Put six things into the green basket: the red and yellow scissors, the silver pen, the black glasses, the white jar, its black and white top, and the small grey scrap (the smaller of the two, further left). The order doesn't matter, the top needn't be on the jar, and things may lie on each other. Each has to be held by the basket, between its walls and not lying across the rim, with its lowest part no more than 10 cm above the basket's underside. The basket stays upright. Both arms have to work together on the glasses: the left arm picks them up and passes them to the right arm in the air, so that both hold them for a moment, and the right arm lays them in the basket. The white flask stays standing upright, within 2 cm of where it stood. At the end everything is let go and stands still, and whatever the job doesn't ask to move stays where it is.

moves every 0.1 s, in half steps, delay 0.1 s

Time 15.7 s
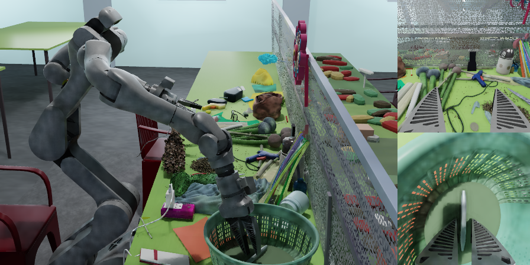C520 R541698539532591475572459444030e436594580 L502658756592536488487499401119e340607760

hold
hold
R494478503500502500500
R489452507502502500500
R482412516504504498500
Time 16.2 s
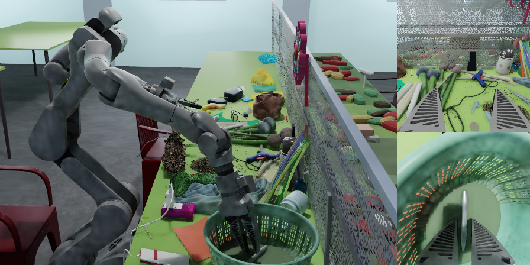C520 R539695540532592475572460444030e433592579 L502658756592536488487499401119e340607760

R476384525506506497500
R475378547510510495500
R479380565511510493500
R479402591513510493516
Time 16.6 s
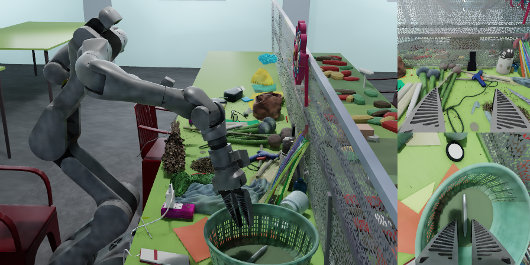C520 R534674550532592480569462438030e426586576 L502658756592536488487499401119e340607760

R481420605515512494516
R481452623518512496510
R485472628515512494500
R485494628514512497500
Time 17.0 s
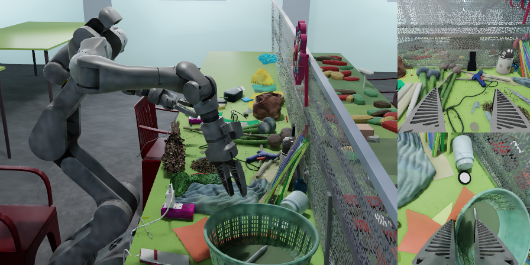C520 R530664574535593488562467429045e424583575 L502658756592536488487499401119e340607760

R487506628512510497500
R487516628512510499500e537516506
R485518626512510499500e539520510
R469542628513508505500
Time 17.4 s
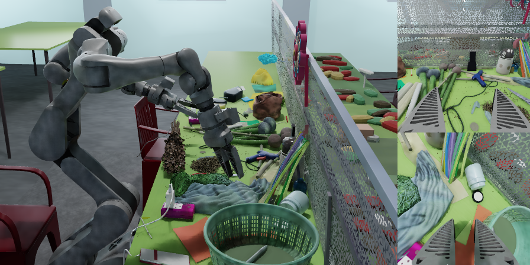C520 R529665600537593494555473421045e430584577 L502658756592536488487499401119e340607760

R478530633514508502500
R488520636514510499500
R494516635514510497500
R492522634514508499500
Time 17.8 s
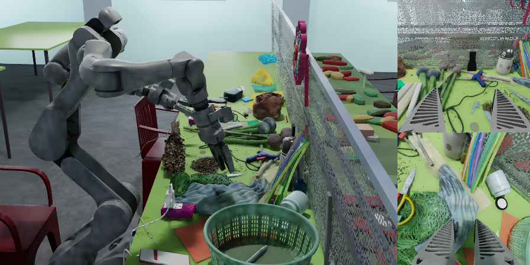C520 R525670627537593501549481415045e437588579 L502658756592536488487499401119e340607760

R492524636516508498500
R490530636516508498500
R488536636516508500500
R486548634516508500500
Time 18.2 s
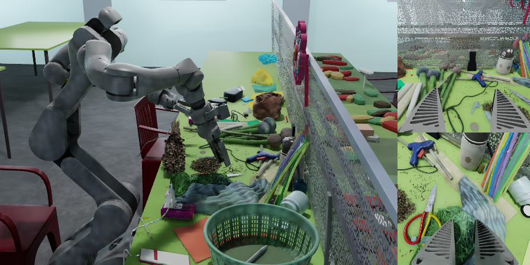C520 R524675652539592508543490410045e444593584 L502658756592536488487499401119e340607760

R484558630514506501500
R480576615512506501500
R484588600510504501500
R485580566508502503500
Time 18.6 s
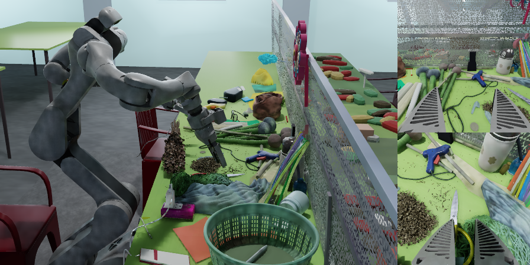C520 R523689674540591514539497408045e450601590 L502658756592536488487499401119e340607760

R488564539
R494534517e507504507
R495512511e506492501
R508492503
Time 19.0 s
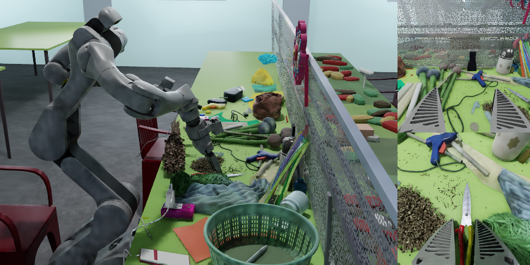C520 R520697679538591515538499408045e452606593 L502658756592536488487499401119e340607760

R504496504
hold
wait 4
R500504498500502500500
R500508496
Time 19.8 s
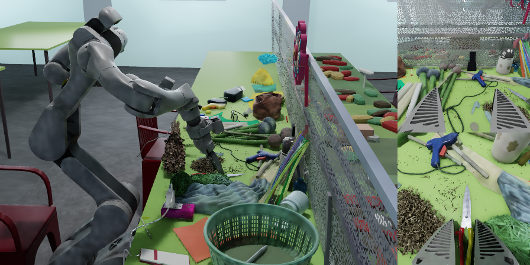C520 R521697679539591515538499408045e452606593 L502658756592536488487499401119e340607760

R499512494500504500500
R497510494
R497512494e504484496
R497512492500504500500e504482496
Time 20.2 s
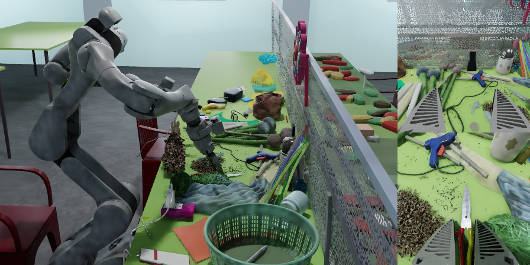C520 R520700678538591515536500407045e452606593 L502658756592536488487499401119e340607760

R512500497
R506502497
R500508498
R500512498
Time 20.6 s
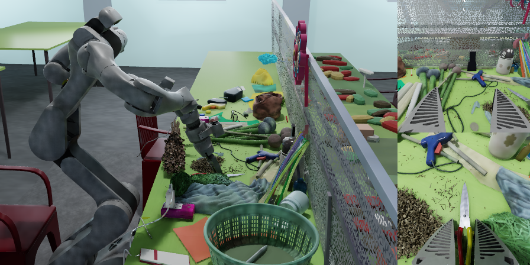C520 R521700678540591515535500406045e452604592 L502658756592536488487499401119e340607760

R498510498e506486499
R496510500e508482499
R508500501
R504502502
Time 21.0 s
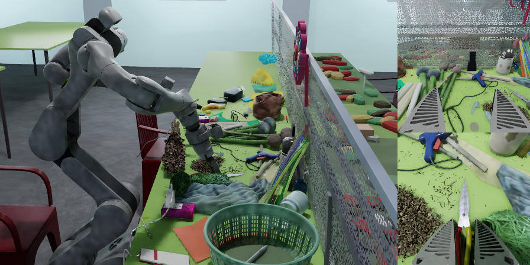C520 R521702678539591515535500406045e453603592 L502658756592536488487499401119e340607760

R502506500
R500510500
R498510500e506488501
R496512498e508486501
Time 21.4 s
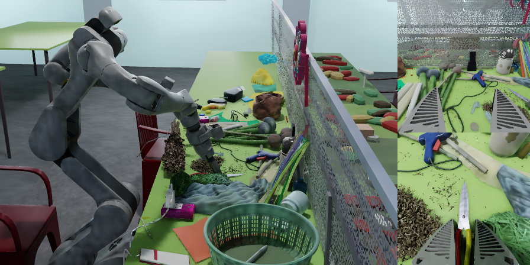C520 R522702678540590515535500406045e453602592 L502658756592536488487499401119e340607760

R500500500
R500500500
R496504500
R496502500
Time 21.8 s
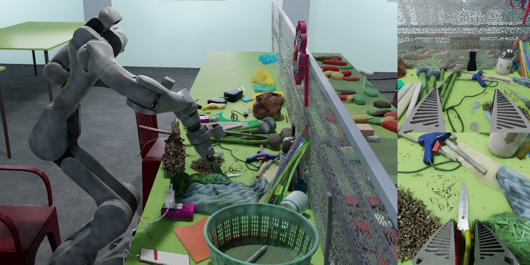C520 R522702678540591514535500406045e453602592 L502658756592536488487499401119e340607760

R496500500500500500460
R496498500500500500460
R498498500500500500474
R500498500500500500477e504490498
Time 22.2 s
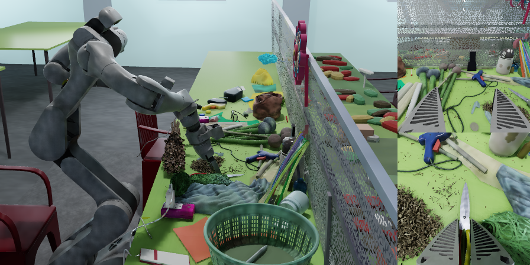C520 R521702678540591514535500406024e453602592 L502658756592536488487499401119e340607760

R500498500500500500477e504490498
R502496502500500500477
hold
hold
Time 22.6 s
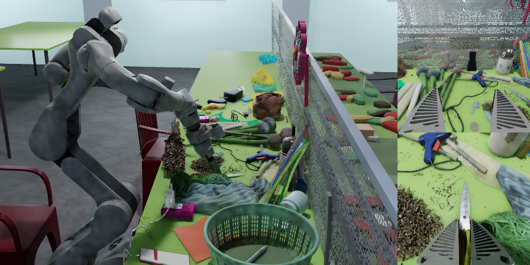C520 R521702678540591514535500406024e454601592 L502658756592536488487499401119e340607760

hold
hold
hold
hold
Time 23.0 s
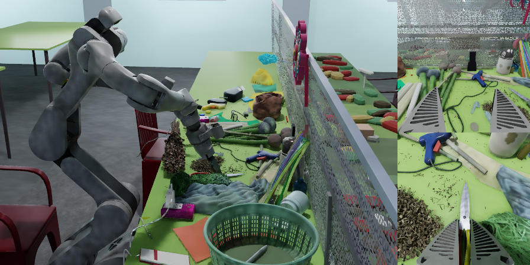C520 R522702678540591514535500406024e454600592 L502658756592536488487499401119e340607760

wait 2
R500474498500504500490
R500448498500508500490
R509412475498516496490
R517390450496522496490
R523396417495526494490e480406462
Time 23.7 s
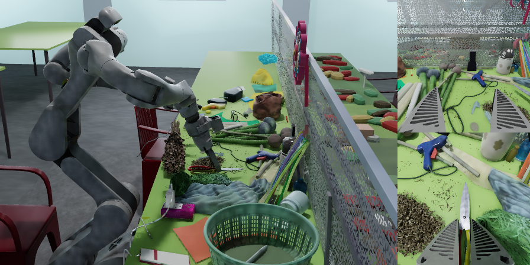C520 R520689673539592509525499403024e452594589 L502658756592536488487499401119e340607760

R533404394495526492490
R537418379497526490490
R537430373497526490490
R522452365497526494490
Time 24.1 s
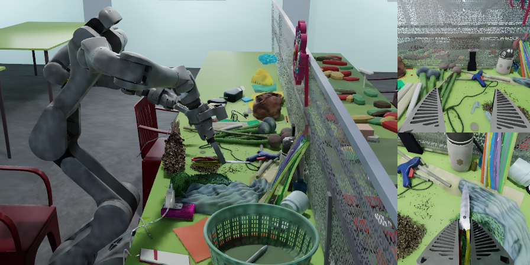C520 R525674651543590499507496400024e444582582 L502658756592536488487499401119e340607760

R522458365497524494490
R522468363497524494490
R521472361495524494490e434498483
R519476361495522494490
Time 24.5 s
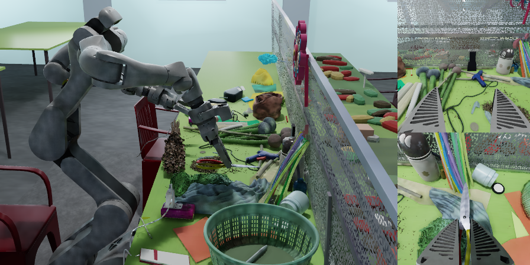C520 R529669625545589490490494401024e430581577 L502658756592536488487499401119e340607760

R526468363497522492490
R521472361497522492490
R521472361497522490490
R522470363497522490490
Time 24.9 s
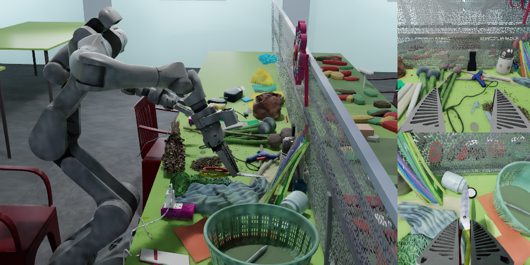C520 R533665598547586481474493404024e421581575 L502658756592536488487499401119e340607760

R526462363499522490490
R544436361496522482490
R545434358496522482490
R544442363496522482490
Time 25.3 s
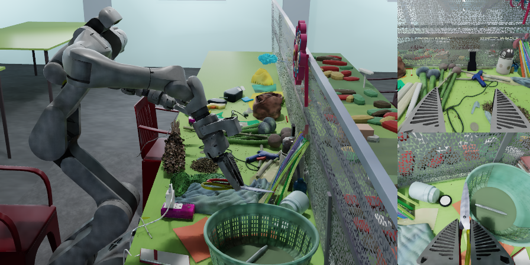C520 R536660571548583473459494409024e415578575 L502658756592536488487499401119e340607760

R529464360497522486490
R518504367499522488490
R520526367497522488490
R511576396497518490490
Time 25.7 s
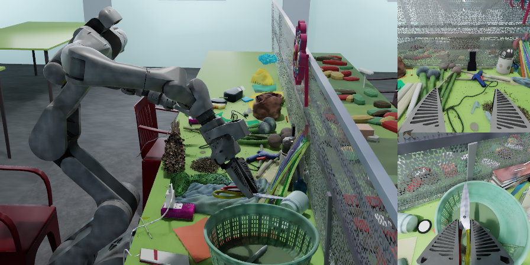C520 R542658545551578465445498416024e416577575 L502658756592536488487499401119e340607760

R506608421497516492490
R495626456498510496490
R492626481498506500490
R492600497
